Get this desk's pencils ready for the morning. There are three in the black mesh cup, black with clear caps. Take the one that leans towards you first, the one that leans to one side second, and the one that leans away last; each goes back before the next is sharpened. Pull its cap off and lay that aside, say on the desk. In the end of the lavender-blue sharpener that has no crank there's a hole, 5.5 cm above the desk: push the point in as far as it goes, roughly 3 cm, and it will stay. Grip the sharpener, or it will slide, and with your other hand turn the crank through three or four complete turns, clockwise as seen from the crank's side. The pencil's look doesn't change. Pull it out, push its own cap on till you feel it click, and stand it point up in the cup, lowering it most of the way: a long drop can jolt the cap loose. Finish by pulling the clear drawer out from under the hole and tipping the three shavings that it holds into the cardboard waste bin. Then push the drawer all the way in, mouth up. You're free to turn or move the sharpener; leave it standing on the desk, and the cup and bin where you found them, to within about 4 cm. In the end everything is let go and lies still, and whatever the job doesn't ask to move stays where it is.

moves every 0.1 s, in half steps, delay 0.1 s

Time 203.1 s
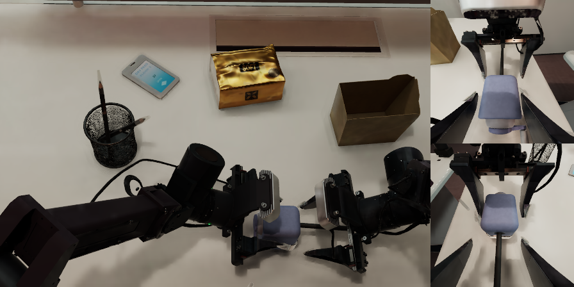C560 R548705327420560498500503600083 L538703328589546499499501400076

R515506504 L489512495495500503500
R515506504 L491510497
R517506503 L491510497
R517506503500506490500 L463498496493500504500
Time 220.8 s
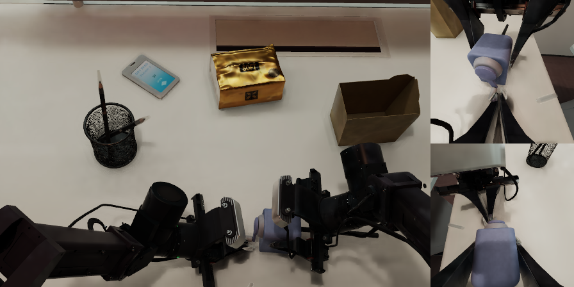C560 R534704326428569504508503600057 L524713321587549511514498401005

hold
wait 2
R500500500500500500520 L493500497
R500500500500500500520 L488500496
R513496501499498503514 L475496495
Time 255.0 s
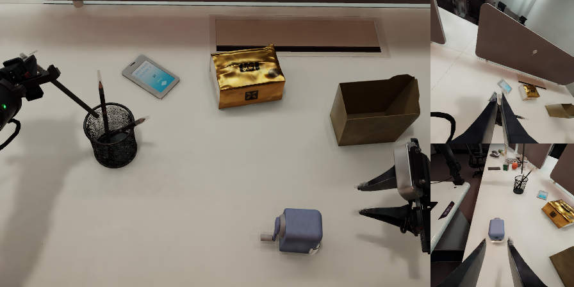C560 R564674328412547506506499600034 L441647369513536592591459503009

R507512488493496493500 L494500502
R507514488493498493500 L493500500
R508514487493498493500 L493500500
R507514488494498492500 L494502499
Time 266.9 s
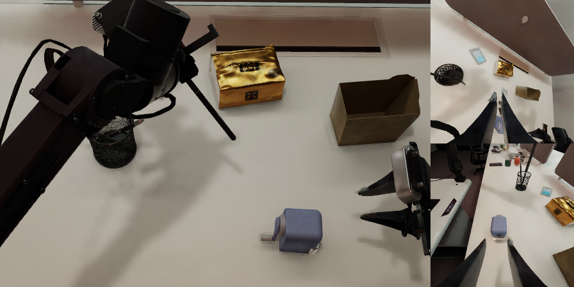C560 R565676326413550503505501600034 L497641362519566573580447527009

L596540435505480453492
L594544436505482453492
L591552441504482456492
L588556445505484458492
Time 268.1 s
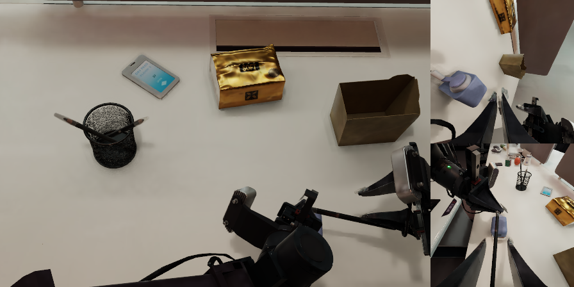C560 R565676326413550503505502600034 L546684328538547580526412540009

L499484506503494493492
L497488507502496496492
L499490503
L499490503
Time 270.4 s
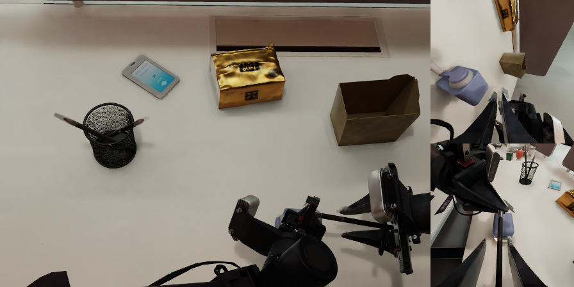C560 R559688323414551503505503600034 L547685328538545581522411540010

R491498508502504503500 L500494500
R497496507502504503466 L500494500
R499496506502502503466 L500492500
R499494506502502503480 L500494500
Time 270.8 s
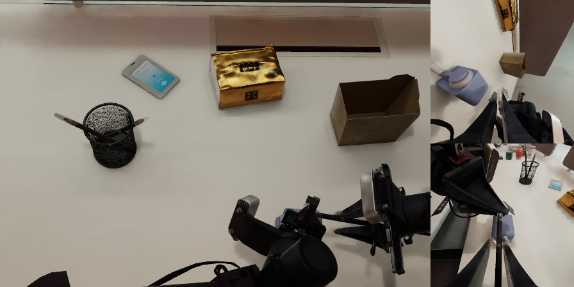C560 R558689324414551504506503600013 L547685327538545581522411540010

R498494504501502504495 L498494504
R498494504501500504495 L498494504
R497494502501500504495 L498494504
R497496502 L498494504
R497496502 L498496504
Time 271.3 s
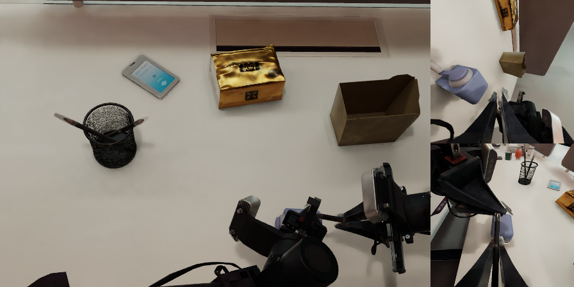C560 R558688324414551504506502600006 L548684327538545581522411540009

R507498503 L493496504
R517500500 L488496503
R516500502 L489496502
R514502500 L492498503
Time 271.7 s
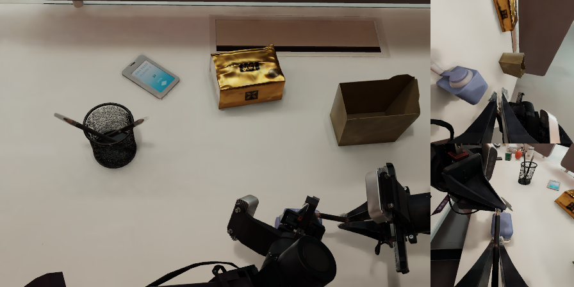C560 R560688324414551504506502600006 L547684327538545581522411539009

R514502500 L494500502
R514504500 L491500501
R516504499 L491500501
R513502498 L491502501
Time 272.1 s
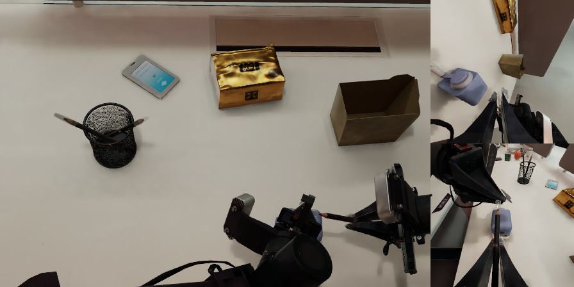C560 R563689324414550505507502600006 L545683328537545581521411539009

R515504497 L493502500
R513504498 L494504499
R508504502 L498504497
L501506497
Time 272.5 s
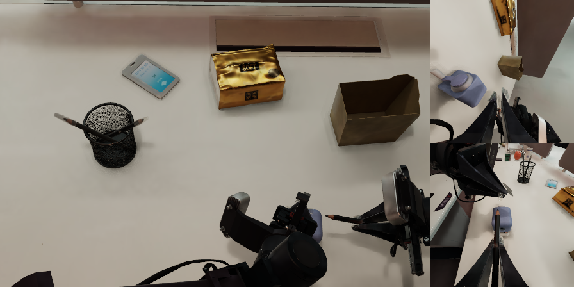C560 R565689323413550504506502600006 L544683328537544582520410539010

L502506496
L502506496
L502506496
L501506494
L501506494
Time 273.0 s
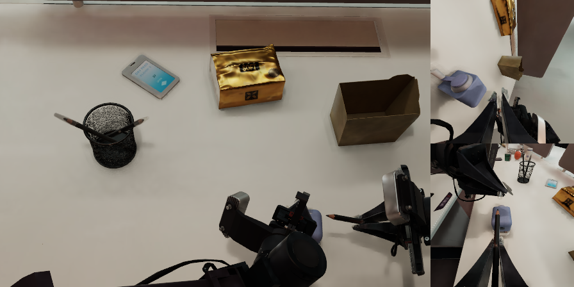C560 R565689324413550504506502600006 L544683329537544582520410539010

L502506496
L504504495
L504504495
L502504496
L502504496
L504504495
R529528507499498488495 L500506486509512510492
R558556514500496478495 L498510475517522518492
R556574511499496477495 L495510460527534530492
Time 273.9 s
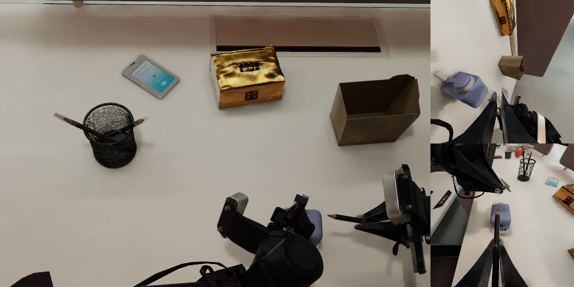C560 R568692325415553503506503600006 L543684328538543582524410536009

R536576503501498480495 L496508452535542534492
R513548501502498489495 L496508447540546538492
R506522501501500494495 L497508446541548540492
R502504503 L497508446541548540492
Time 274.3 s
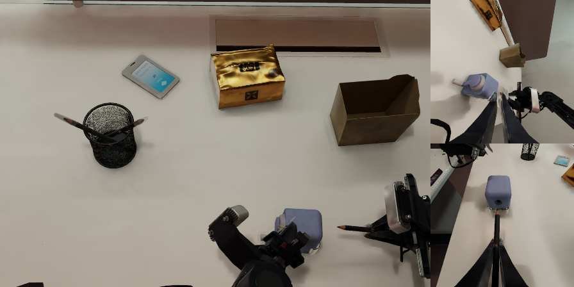C560 R574703325421561502504502600006 L540686319549536580549413510009

L497508446541548540492
L498514451541548540492
L499518455541548540492
L499526460541548540492
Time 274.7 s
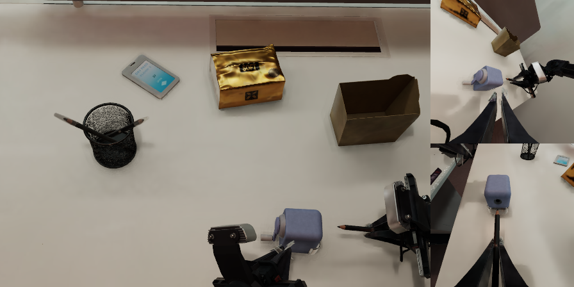C560 R575703325421561503505502600006 L538689311562531572566429474010

L499532467541548540492
L501540473541548540492
L502546477541548540492
L502556477541548542492
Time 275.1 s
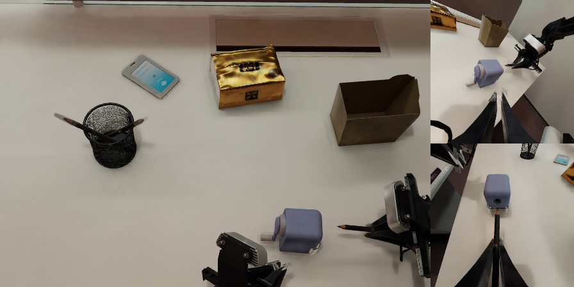C560 R575703326421561503505502600006 L537694306573532561568456441010

L502558477541548542492
L502558477541548540492
L500560478541550540492
L502540484527534525492
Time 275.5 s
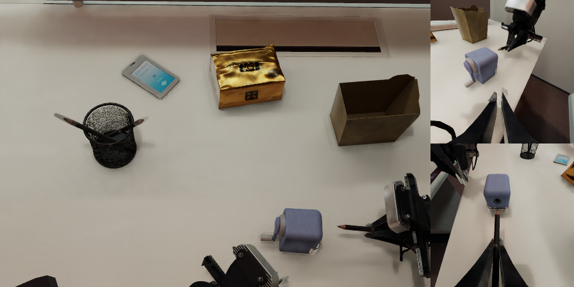C560 R575703326421561503505502600006 L536704304579538548555489417010

L501520487511518512492
L502510489502508503492
L502510492
L502508492
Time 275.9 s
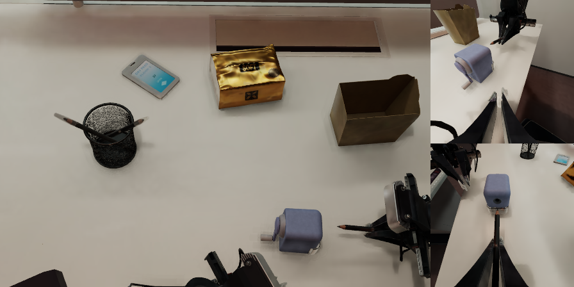C560 R575703326421561503505502600006 L536707303581540544548500412010

L502508492
L502508492
L502508492
L502508492
L501506494
L499504496
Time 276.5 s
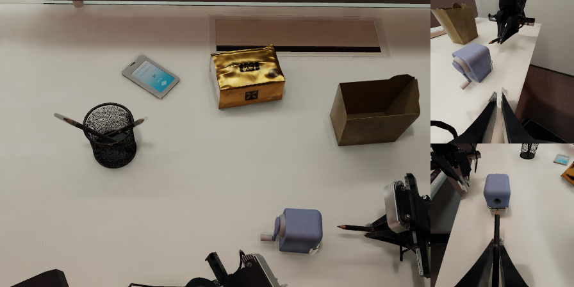C560 R575703326421561503505502600006 L536707302581540543546500411010

hold
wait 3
L502514499
L502528499
L500528500
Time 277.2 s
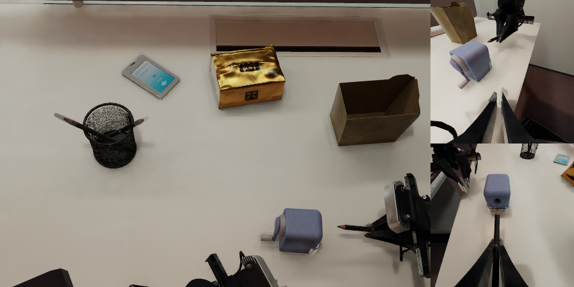C560 R575703326421561503505502600006 L536709302581541542546500411010

L500518500
L501506502
hold
L500502500498500501524
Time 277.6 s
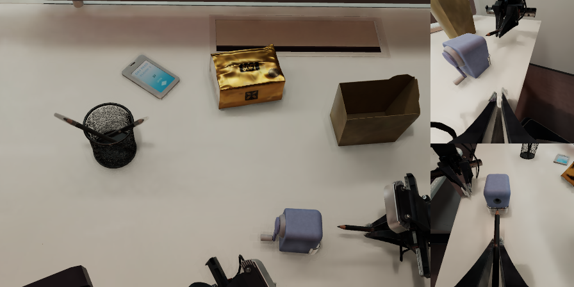C560 R575703326421561503505502600006 L536712302581540542546500411010

L498502501498500501524
L498502501499500503518
hold
hold
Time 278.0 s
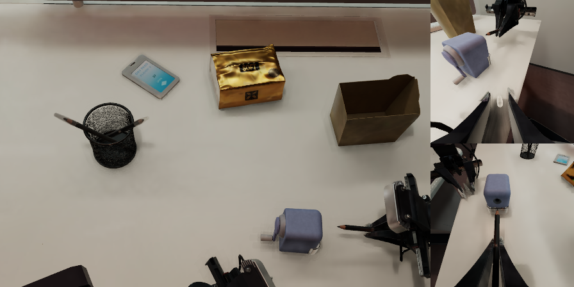C560 R575703326421561503505502600006 L536713302581541542545500411032

hold
hold
hold
hold
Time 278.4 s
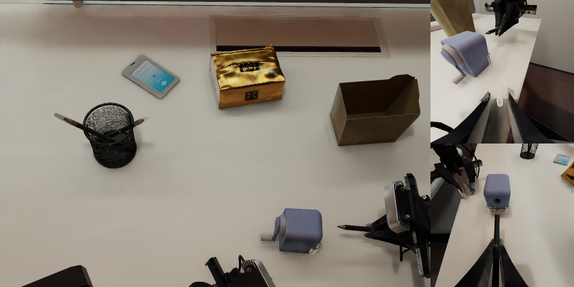C560 R575703326421561503505502600006 L536713302581541541545500411032

L489492495
L481486489
L466472482500504500500
L457460479498510501500
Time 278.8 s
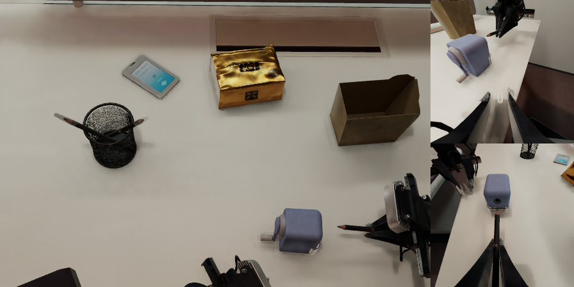C560 R575703326421561503505502600006 L533710301581541541545500411032

L463450489499524503516
L476450500499534506516
L490466524497540509523
L501476545497540509515
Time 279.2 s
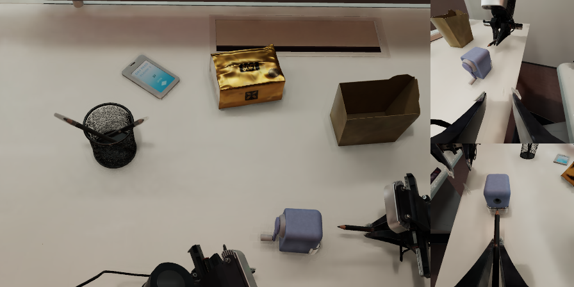C560 R575703326421561503505502600006 L528700301586541530532501405050

L502492535498528508508
L505504535497526507515
L510508547496528508514
L509502564497526507508
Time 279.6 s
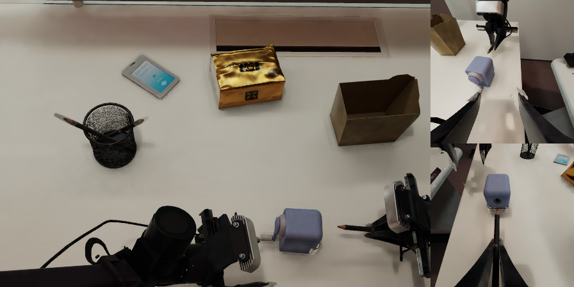C560 R575703326421561503505502600006 L529696310588544514515500401070

L514504560497526507513
L518510555494528506513
L515512548494524506508
L526524521495516503500
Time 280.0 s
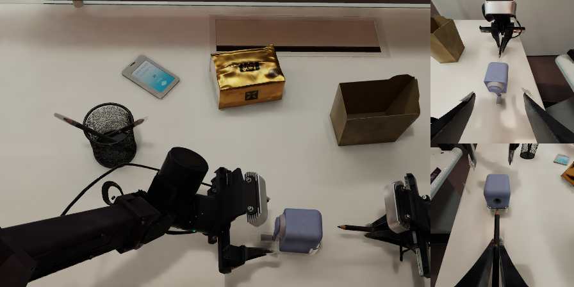C560 R575703326421561503505502600006 L532696325588547502502500400086

L540532499497510502500
L539530490496508501500
R491504501 L534520494
R485506503 L528514498
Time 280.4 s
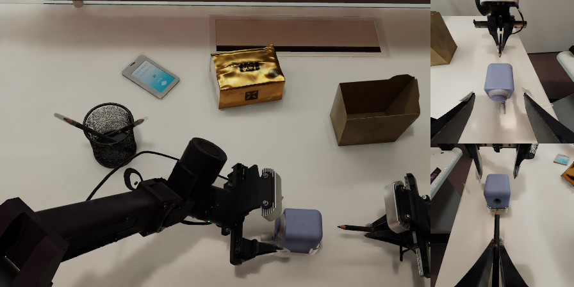C560 R574704325421561503505502600006 L538700326587548495495499400087

R483506504 L528514495
R491502504 L518512495
R493498504 L515510497
R493496504 L514510500
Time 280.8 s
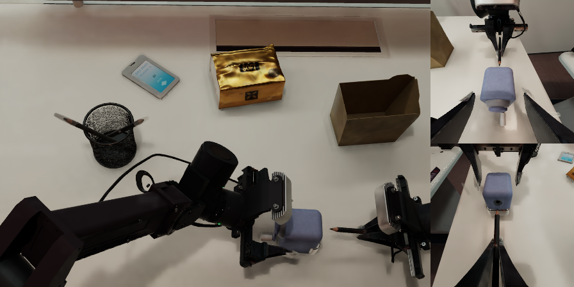C560 R572705325421562501504503600006 L542702326588548495494499400087

R492494503 L518512498
R491494504 L517512496
R491494504 L518510498
R492494506 L516510499
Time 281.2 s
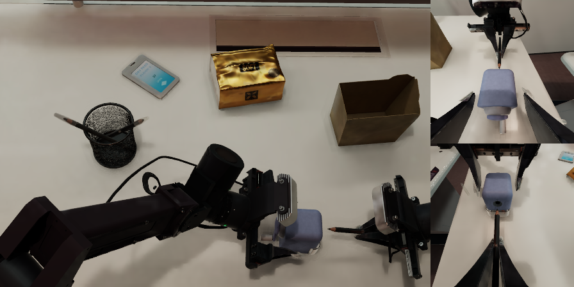C560 R571706325422562501504503600006 L544704325588548495495499400087

R493494504 L509508499500498500460
R496492505 L504506499498498501460
R498492504 L502504499498500501471
R498492504 L502504496498500501490
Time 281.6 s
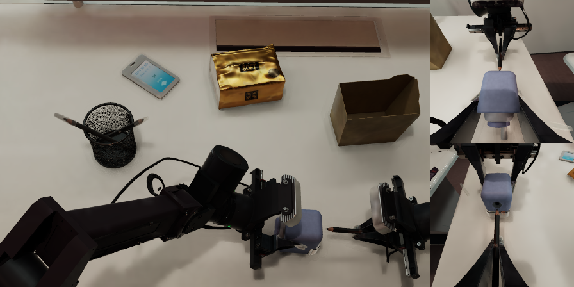C560 R570706325422562501504503600006 L546704326588548496495500400057

R498492504 L502504496498500501490
R498492504 L502504496498500501490
R499494503 L502504496
L501504497
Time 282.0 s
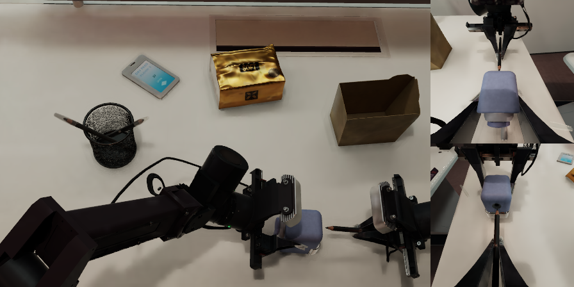C560 R570705326421562502505502600006 L546704326588548496495499400057

L502504496
L502504496
L501504497
L501504497
L501504497
L501504497
L501504497
L501504497
L501504497
L501504497
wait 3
R498500497
R497500492
R498500494
hold
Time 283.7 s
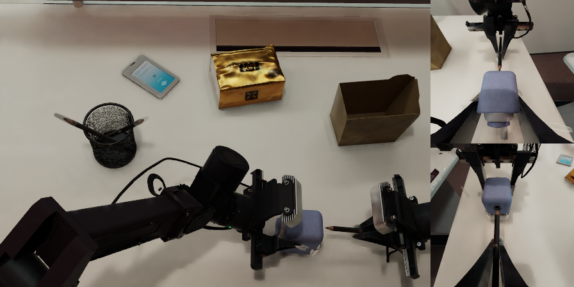C560 R570704325421561502505502600006 L546704325588548496495499400057

hold
hold
R497504499
R496504501
R491504501
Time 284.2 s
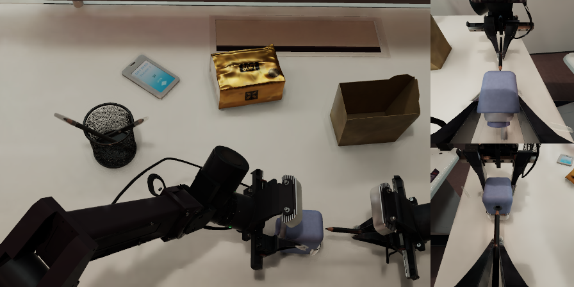C560 R570705325421561502505502600006 L546704325588548496495499400057

R488502501
R487500502
R488500501
R488500501
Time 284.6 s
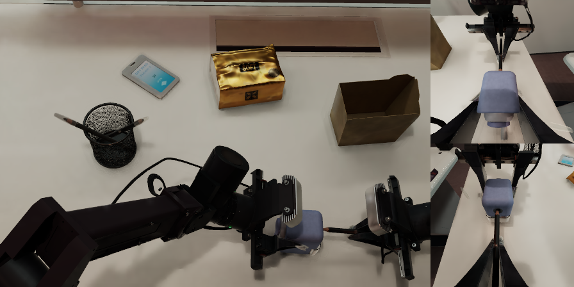C560 R568705325421561502504502600006 L546704325588548496495499400057

R488500501
R489502502
R489502502
R487504502
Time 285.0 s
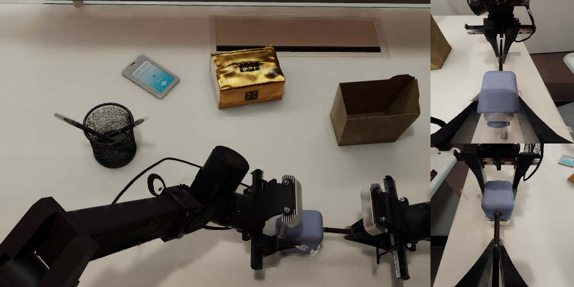C560 R566705325421562503505502600006 L546704325588548496495499400057

R484504501
R484502501
R486502500
R496502501
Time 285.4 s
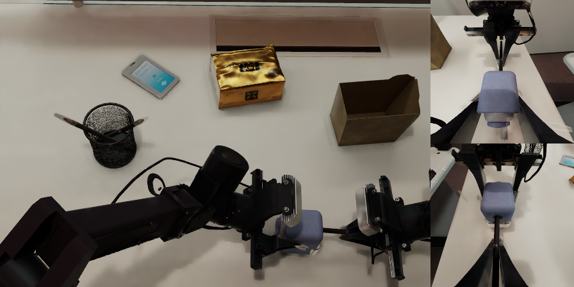C560 R564705325421562502504502600006 L546704325588548495495499400057

hold
hold
R494502502
R488502503
R482500502
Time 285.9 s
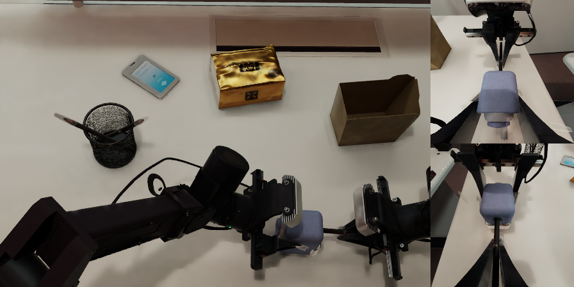C560 R563706325421561502505502600006 L546704325588548495495499400057

R478500503
R481500503
R475500502
R469500501
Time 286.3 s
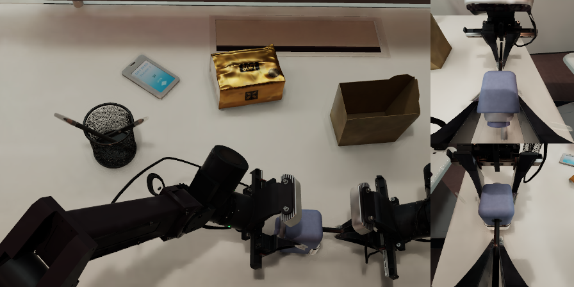C560 R562706326422563504506502600006 L546704326588548495495499400057

R467500501
R463500499501494504495 L503500498
R464500497499494506495 L506500494
R466500496499494506495 L507500493
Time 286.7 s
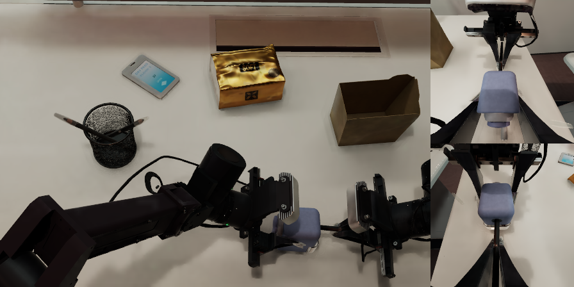C560 R562706326423564505507501600006 L545704326588548496496499400057

R472500495499494506495 L509500492
R478500493497494507495 L509500492
R477500494497494507495 L509500492
R477500494497494507495 L509500492
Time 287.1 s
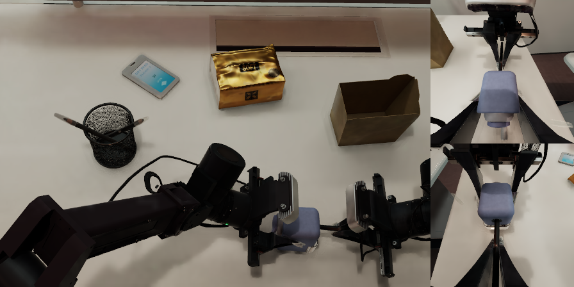C560 R561706327423564505507501600006 L545704327588548496496499400057

R477500494497494507495 L509500492
R477500494497494507495 L509500492
R477500494497494507495 L509500492
R477500494497494507495 L509500492
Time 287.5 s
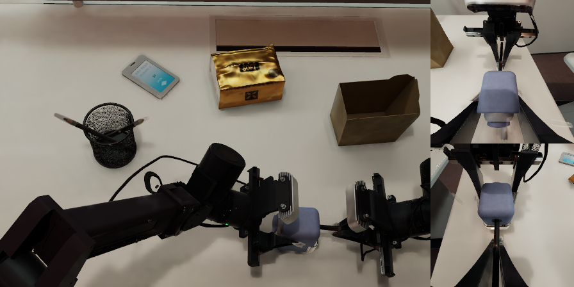C560 R561706327423564504507501600006 L545704327588548496496499400057

R476500492497496507495 L509500492
R476500492499496506495 L509500492
R477500494499496506495 L509500492
R477500494497494507495 L509500492
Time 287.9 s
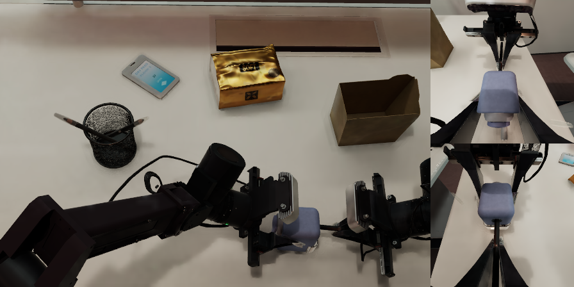C560 R561706327423564505507501600006 L545704327588548496496499400057

R477500494497494507495 L509500492
R476500492497494507495 L509500492
R476500492497496507495 L509500492
R477500494497496507495 L509500492
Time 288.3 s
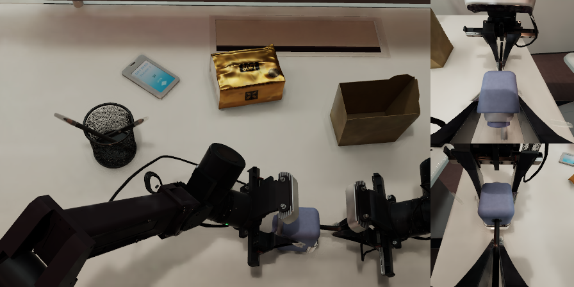C560 R561706327423564504507501600006 L545704327588548496496499400057

R492498491497496507495 L509500492
R507496488497494507495 L509500492
R507496488497496507495 L509500492
R512496489499498506495 L507500496
R517498493
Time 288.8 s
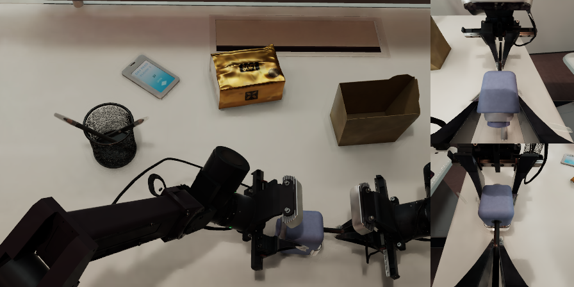C560 R563705325422563502505502600006 L546704325588548495495499400057

R513498494 L496502505
R508498497 L494500506
L494500506
L494500509
